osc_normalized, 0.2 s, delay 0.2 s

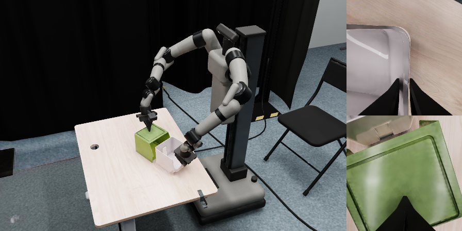R 457 54 140, -1 35 -94, 100 7 1, 0. L 348 293 61, -4 -23 -97, -42 89 -19, 12. Camera 861 1486 1246, -29 -77 -56, -93 36 0

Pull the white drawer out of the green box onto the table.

[-0.014, 0.019, 0.041, -0.027, -0.010, 0.005, 0.40, 0.035, 0.126, -0.002, -0.003, 0.006, 0.082, 1.00]
